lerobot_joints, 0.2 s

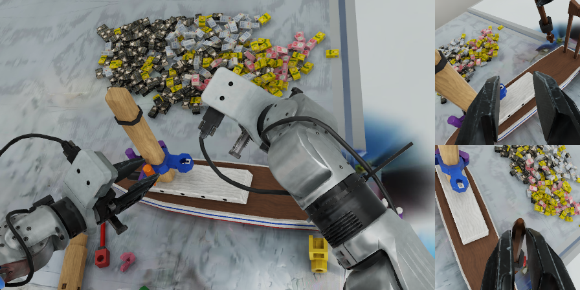R joints -42 -39 24 -11 9 51 38, 367 -81 226, 56 51 -66, 81 -49 31, 10. L joints -10 49 -26 -44 -30 37 6, 282 51 227, 76 -56 -34, -64 -73 -24, 25. Camera 0 -198 717, 53 25 -81, 14 -97 -21
{"right_j1.pos": -41.6, "right_j2.pos": -38.9, "right_j3.pos": 24.5, "right_j4.pos": -11.4, "right_j5.pos": 9.4, "right_j6.pos": 50.9, "right_j7.pos": 38.3, "right_grip.pos": 12, "left_j1.pos": -10.0, "left_j2.pos": 49.2, "left_j3.pos": -26.0, "left_j4.pos": -43.6, "left_j5.pos": -30.0, "left_j6.pos": 36.9, "left_j7.pos": 5.6, "left_grip.pos": 31}

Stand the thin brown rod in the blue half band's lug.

{"right_j1.pos": -41.2, "right_j2.pos": -32.2, "right_j3.pos": 18.0, "right_j4.pos": -14.5, "right_j5.pos": 12.6, "right_j6.pos": 53.5, "right_j7.pos": 41.8, "right_grip.pos": 0, "left_j1.pos": -9.5, "left_j2.pos": 43.3, "left_j3.pos": -26.2, "left_j4.pos": -44.2, "left_j5.pos": -32.4, "left_j6.pos": 38.6, "left_j7.pos": 9.8, "left_grip.pos": 32}
